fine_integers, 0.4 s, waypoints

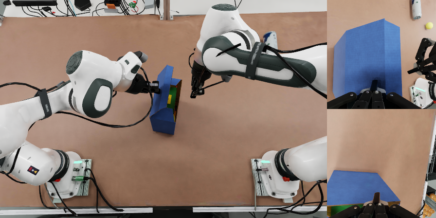R 252 -93 305, -34 14 -93, -94 -4 34, 0. L 259 52 337, 14 -60 -79, -17 -80 57, 0. Camera -81 21 1039, 35 1 -94, 0 -100 -1
25209,-9344,30543,21005,-20732,-5242,0,25939,5238,33710,24950,-1586,2536,0

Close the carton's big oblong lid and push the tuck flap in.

25224,-9356,30541,21004,-20734,-5239,0,25440,3015,30677,24736,-1121,2526,14
